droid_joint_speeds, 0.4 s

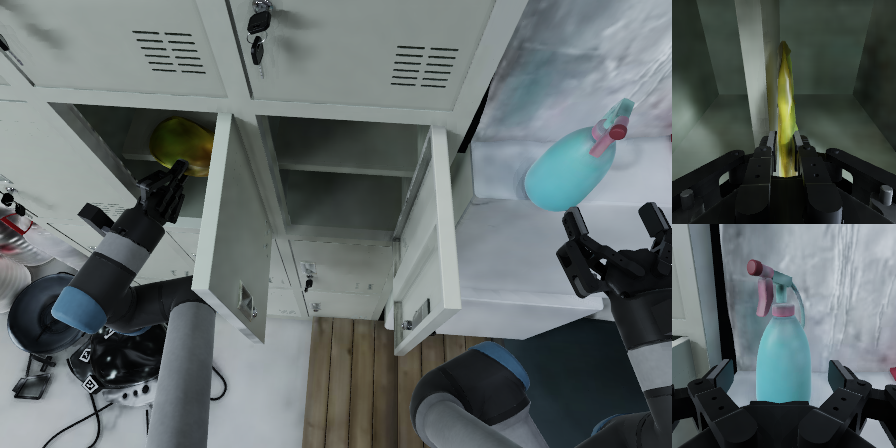R joints -329 -177 103 -112 67 2, 587 -168 679, 99 14 -9, 14 -99 -1, 85. L joints -164 -61 90 -206 -125 -89, 727 451 469, 94 -33 -4, 4 -1 100, 14. Camera 349 140 1120, 41 3 -91, 7 -100 0

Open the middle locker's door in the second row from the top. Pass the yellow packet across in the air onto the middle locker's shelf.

[0.00, 0.00, 0.00, 0.00, 0.00, 0.00, 0.00, 0.00, 0.01, 0.01, -0.02, 0.00, 0.00, 1.00]
